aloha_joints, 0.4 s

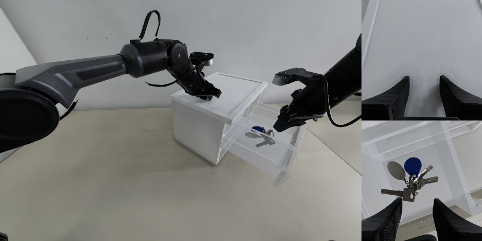R joints -11 72 -60 13 68 -41, 266 -303 225, 29 14 -95, 43 -90 0, 38. L joints -45 120 -115 1 45 0, 418 -106 244, 51 -47 -72, -68 -73 0, 39. Camera -13 -30 462, 79 3 -61, 0 -100 -4
[-0.786, 2.092, -2.006, 0.015, 0.794, 0.000, 0.39, -0.196, 1.254, -1.046, 0.223, 1.178, -0.714, 0.38]

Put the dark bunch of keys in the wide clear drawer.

[-0.785, 2.106, -2.009, 0.014, 0.820, 0.002, 0.38, -0.197, 1.262, -1.053, 0.207, 1.173, -0.717, 0.38]
